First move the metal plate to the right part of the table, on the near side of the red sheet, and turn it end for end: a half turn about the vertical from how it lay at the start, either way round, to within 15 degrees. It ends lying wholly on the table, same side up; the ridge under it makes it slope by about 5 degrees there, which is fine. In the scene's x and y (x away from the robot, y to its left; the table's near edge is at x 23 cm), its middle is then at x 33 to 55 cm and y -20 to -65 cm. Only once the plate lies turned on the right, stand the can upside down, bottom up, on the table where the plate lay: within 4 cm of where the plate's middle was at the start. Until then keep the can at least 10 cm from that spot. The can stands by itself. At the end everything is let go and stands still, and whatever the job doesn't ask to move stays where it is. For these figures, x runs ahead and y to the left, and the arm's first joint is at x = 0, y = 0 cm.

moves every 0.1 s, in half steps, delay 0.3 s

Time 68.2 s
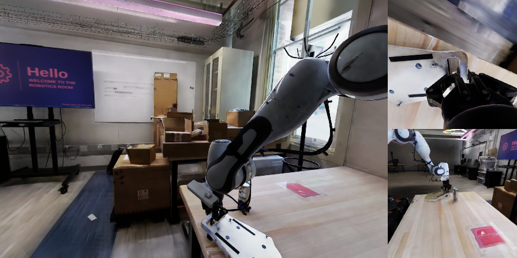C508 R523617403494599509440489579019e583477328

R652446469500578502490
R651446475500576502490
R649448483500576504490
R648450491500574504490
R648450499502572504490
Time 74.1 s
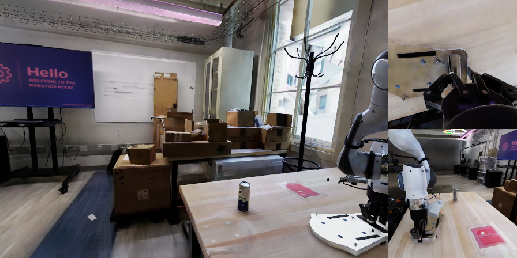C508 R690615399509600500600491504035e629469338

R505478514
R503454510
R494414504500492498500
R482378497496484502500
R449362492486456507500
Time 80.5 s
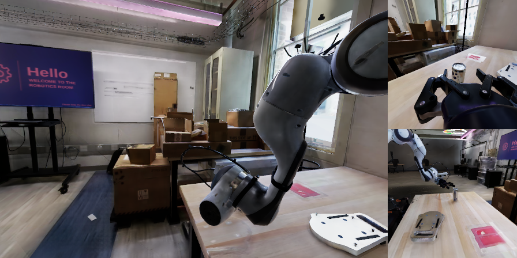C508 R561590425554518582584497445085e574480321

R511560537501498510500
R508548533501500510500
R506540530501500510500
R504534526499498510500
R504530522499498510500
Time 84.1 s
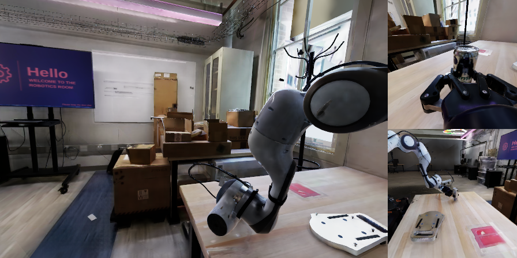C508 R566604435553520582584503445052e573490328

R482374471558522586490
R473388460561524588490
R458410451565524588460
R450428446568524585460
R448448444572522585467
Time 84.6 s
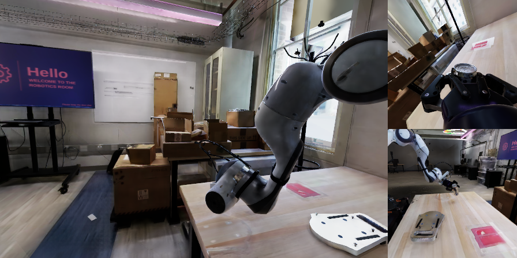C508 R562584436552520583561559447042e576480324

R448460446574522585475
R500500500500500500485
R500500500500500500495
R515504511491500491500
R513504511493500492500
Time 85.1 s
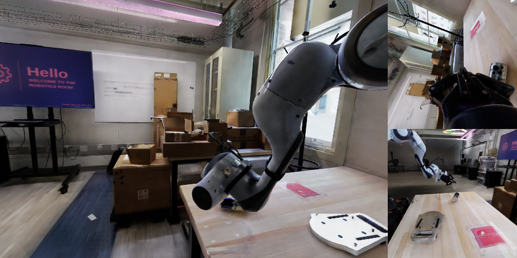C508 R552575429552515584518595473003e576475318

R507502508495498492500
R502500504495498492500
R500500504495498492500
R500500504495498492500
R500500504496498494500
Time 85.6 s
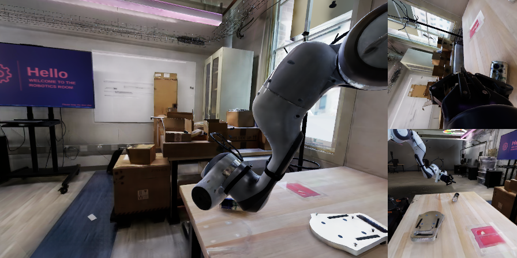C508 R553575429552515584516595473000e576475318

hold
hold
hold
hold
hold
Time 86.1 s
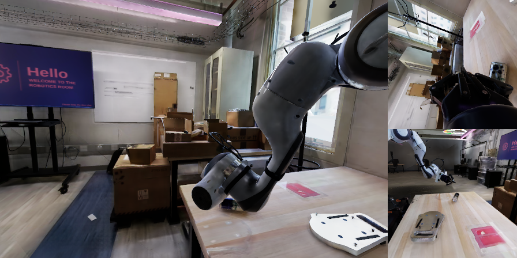C508 R553575429552516584519594471000e576475319

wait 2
R494504500486502503515
R488512503472504506515
R480522505451510512539
R476526506433514515530
R471530508421516518540
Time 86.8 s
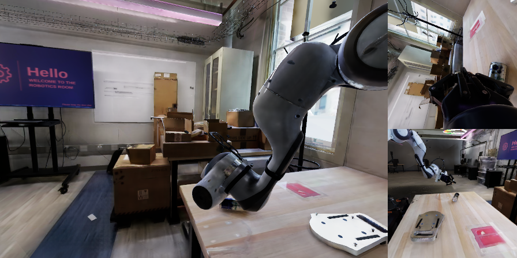C508 R552576430551518584520593468008e576475319

R469534508415516520540
R469544508411516521540
R468554506411514521540
R470568504411514521536
R472580502409514519526
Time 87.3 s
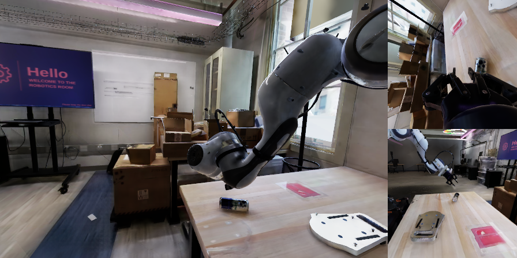C508 R549581431554556563509571430046e583474325

R480586497411516517517
R482586495413516516508
R483580493433514513500
R483572493451510510500
R481554489470508506500
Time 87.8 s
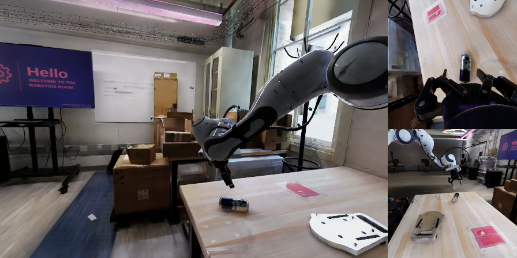C508 R548588432549585520497524403086e588484336

R479536484480506505500
R478520480486506503500
R482510477488506503500
R486506475490506501500
R488508475490506501500
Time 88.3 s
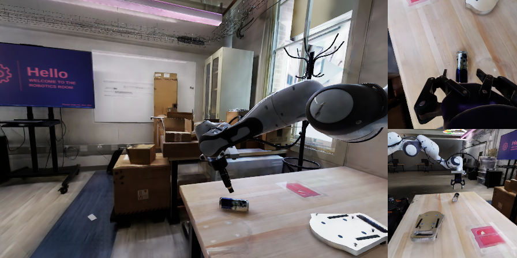C508 R548597434545589499494502400086e587502344

R493510480492504499500
R495508488
R496504494
R498502498
hold
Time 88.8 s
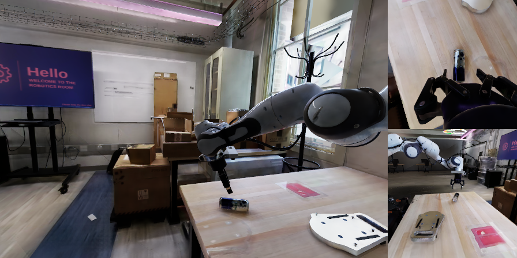C508 R546598431545589494492497400086e586504344

R502496502
R502496502
R502496502
R502498500
hold
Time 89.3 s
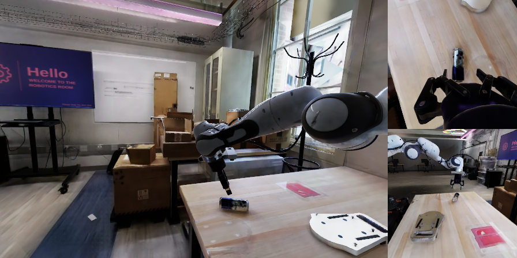C508 R546598431545589494491497400086e586506344

hold
R508514499502502502500
R512528499502502506500
R520546499505504510500
R524558500509506515500
R528560498509506513500
R531552492507506510500
R527538486504506506500
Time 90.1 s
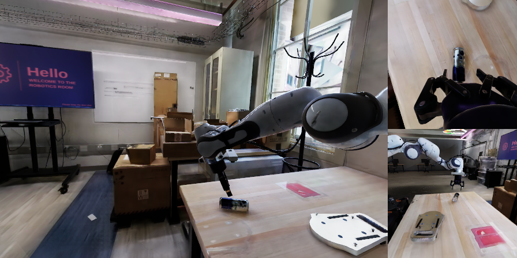C508 R546602432543590494492497400086e587506344

R521530486504504504500
R515522487506504502500
R513520489506504502500
R511518491506504502500
R512518495506504504500
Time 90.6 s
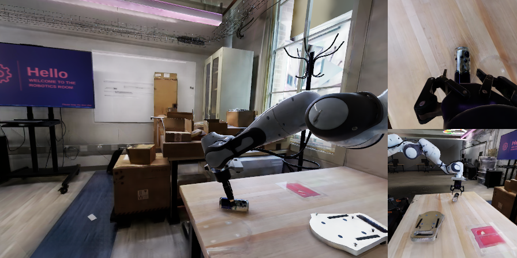C508 R552613432540592494491497400086e591505346

R512518497506504504500
R512518497506504504500
R508514497506504504500
R504508498506504504500
R502504498506504502500
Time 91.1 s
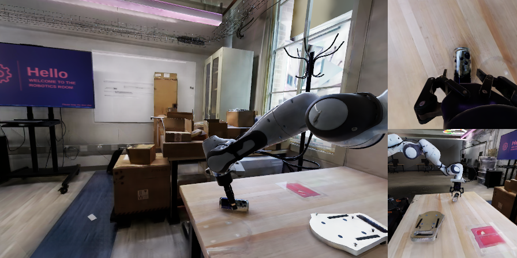C508 R553617431540592494491497400086e591505347

R500502498506504502500
R500502498506504502500
R502502498506502502500
R506500496
R508496497
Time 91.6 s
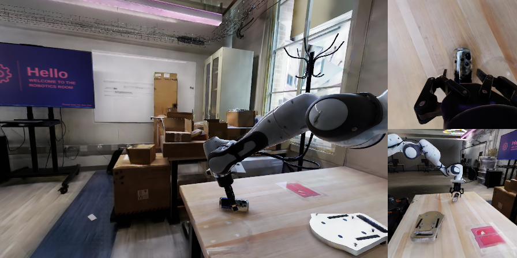C508 R553618431539592494489498401086e592505347

R508492497
R504494498
hold
hold
hold
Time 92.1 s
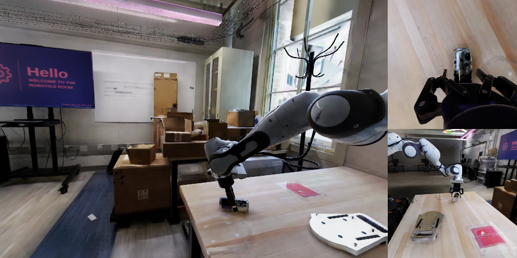C508 R554618431539592496489500401086e592503347

R498504502
R498502502
R496502502
R496502502500500500460
R496502502500500500460
R498502502500500500460
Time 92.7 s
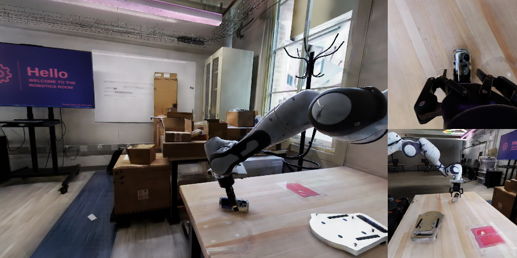C508 R554618430539592496489500401086e593502347

R496502502500500500460
R496502502500500500460
R496502502500500500460
R496502502500500500460
R496502502500500500460
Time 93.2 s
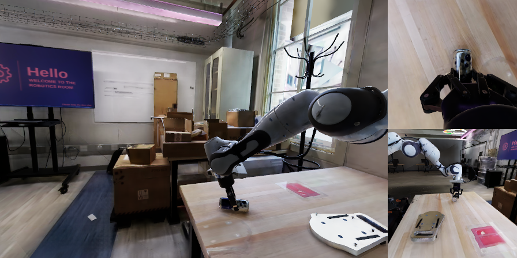C508 R554618430539592496489500401053e593502347

R496502502
R496502502
R496502502
hold
R498484502
R500468500
R500438498498500506490
R502410496497498510490
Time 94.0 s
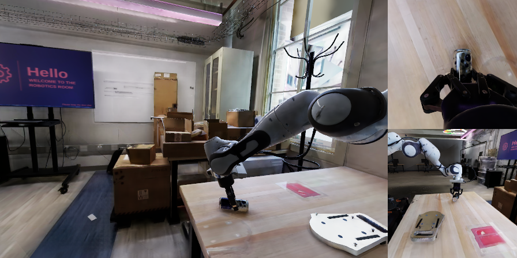C508 R554618431539592496489501401053e593502347

R501388490492492527490
R503376482487486541490
R502380470484482553490
R501388460484478557490
R492406446484476559490
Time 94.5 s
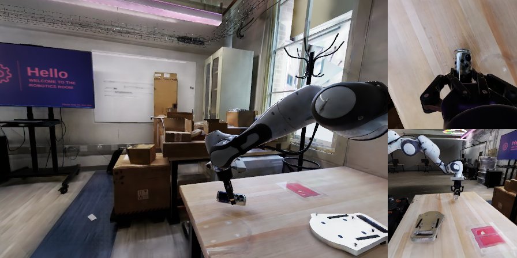C508 R550608433529596497491499400053e597497346

R481422437486476561490
R469440430489476563490
R463450431489476563490
R461460431489476563490
R459464433491476563490
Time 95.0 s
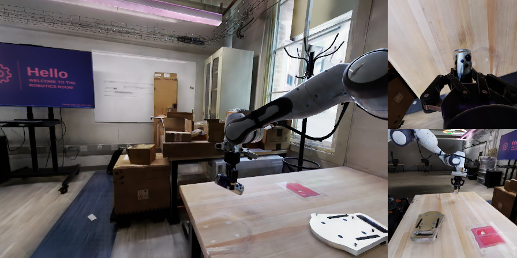C508 R544592430490599489504489401053e613484346

R453470437491476565490
R448476442493478567490
R442486444491478569490
R438492446491480569490
R432500447491480569490
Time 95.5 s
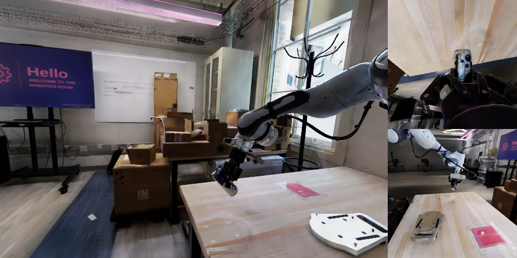C508 R536586422458588478521486403053e627482346

R426504449491482571490
R424518451491482569490
R427528455491484569490
R440544468494488557490
R452556477493490547490
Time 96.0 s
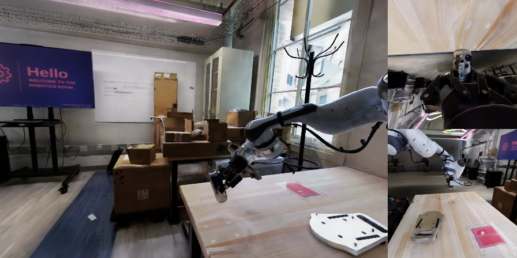C508 R525588412432564465538490408053e638495351

R469548486496492532490
R477536494498494522490
R484518497501494516490
R486506495503494510490
R490500495502492506490
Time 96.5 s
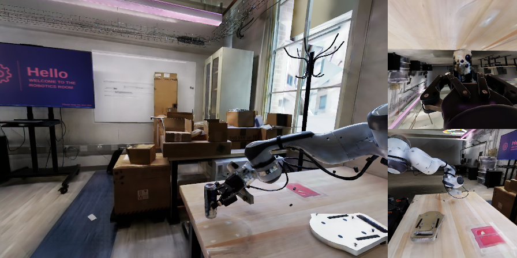C508 R518601407419543459543496410053e641516355

R491500491504492506490
R493500490504492504490
R495504488504492504490
R497500488502492504490
R497498488504492502490e484482503
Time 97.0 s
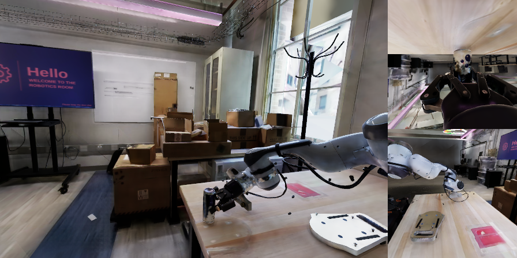C508 R516606408417539460543498410053e640523356

R497494486504492502490e484480503
R497492486504492502490
R499492486504492502490
R499492486504492502490
R501492488502492500490
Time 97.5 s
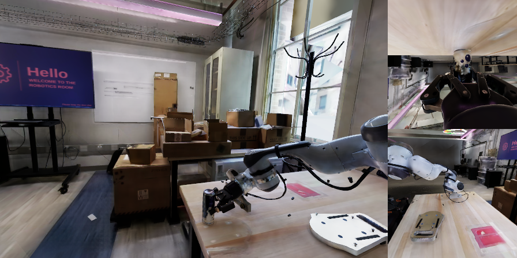C508 R516607408417539460543498410053e640524356

R503494490502494498490
R504494496
R504492498
R504494498
R504496498
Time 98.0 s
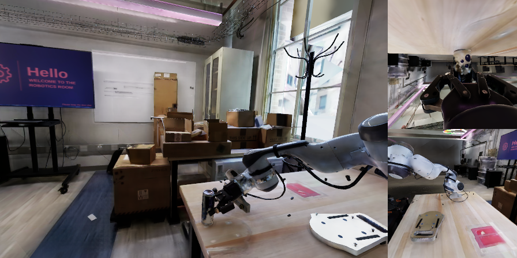C508 R515607407418538458546500411053e638523356

R502500496
R500502496
R500500496
R500500496
hold
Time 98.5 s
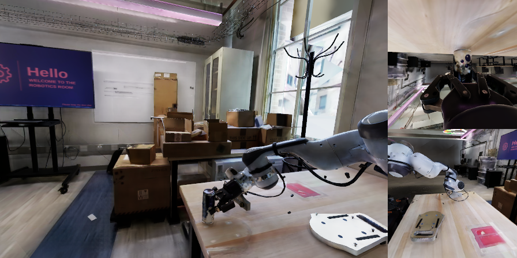C508 R516606407418539457546500411053e637521356

hold
hold
hold
hold
hold
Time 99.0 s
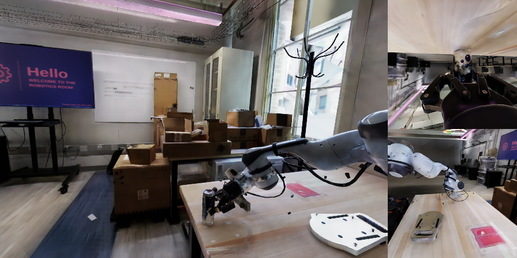C508 R516606406419539457547500412053e638521356

hold
R496498500
R496498500
R496498502
R496498502
R496498502
R496500502
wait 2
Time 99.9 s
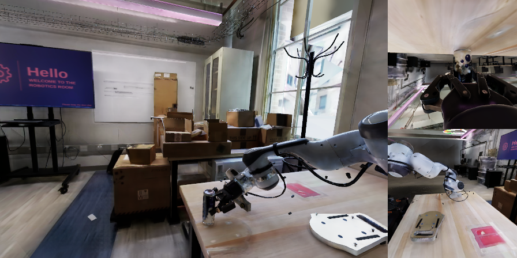C508 R516606406418539457547500411053e638521356

hold
R498502502500502500534
R498502502500502500534
R498502502500502500534
R500504502500500500526
R502508500500500498517
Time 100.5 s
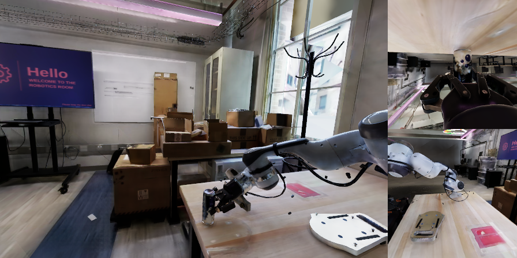C508 R516606406418539457546500411057e638521356

R502510498500500498507
R502508500
R502506500
R502506500
R504504500
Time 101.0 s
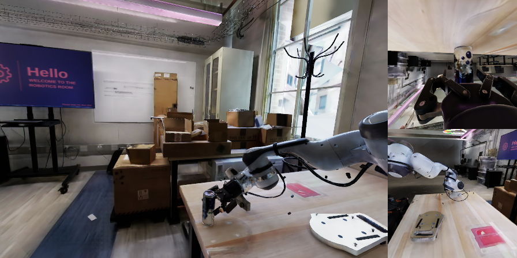C508 R515605407418538458546500411087e638521356

R504504500
R504504500
R502504500
R517494507
R531484516
R552462526
R571440533
R576420531
R574406527500494498500
R557416514498494498500
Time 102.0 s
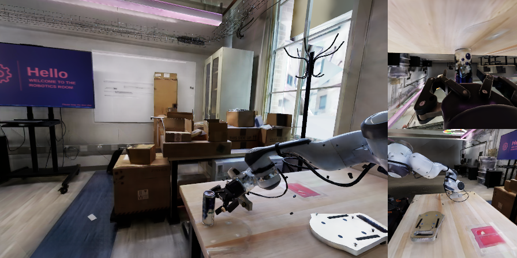C508 R520604410417538460544500410087e641520355

R540430503498494496500
R521454490496494496500
R509472483496494498500
R503480482496494498500
R503484482496494498500
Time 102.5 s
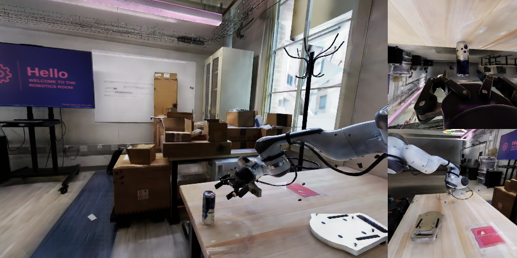C508 R531593417417539461543502410087e646515354

R503484486496494498500
R505482488496494498500
R505484490
R504488496
R502492498
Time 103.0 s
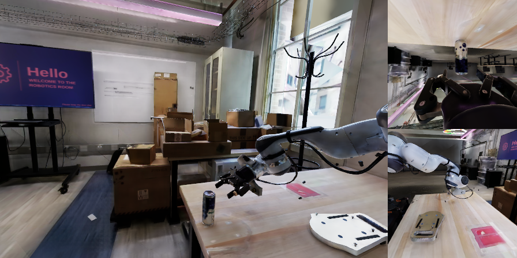C508 R531592415417539459545501411087e647513354

hold
hold
hold
hold
hold
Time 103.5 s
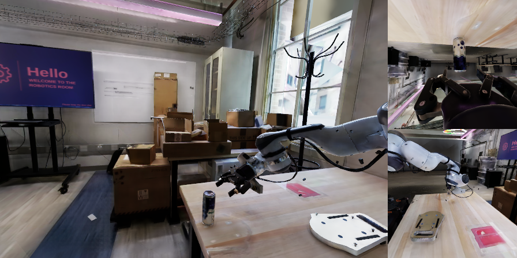C508 R531589415419539457546499411087e647512354

hold
hold
hold
hold
hold
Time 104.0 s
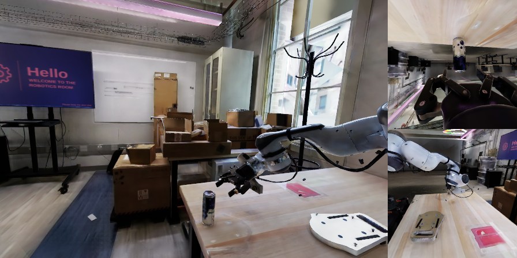C508 R531589414419539457547499412087e647512354

hold
hold
hold
hold
hold
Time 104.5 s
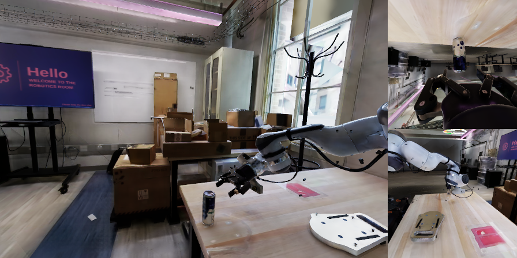C508 R531590414419539457546499411087e647512354

hold
hold
hold
hold
hold
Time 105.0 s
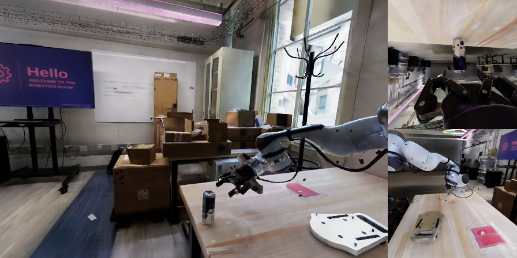C508 R531590414419539457546499411087e647512354

done
